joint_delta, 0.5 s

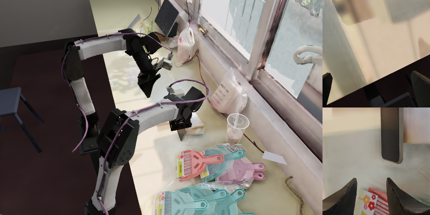R joints 28 112 95 -45 -31 -50, 372 45 130, 10 65 -76, 99 -9 6, 33. L joints 10 87 86 -71 26 21, 299 219 206, 35 -38 -86, -32 -91 27, 86. Camera 107 -616 903, 20 70 -68, 96 -29 -1

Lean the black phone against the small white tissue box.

done
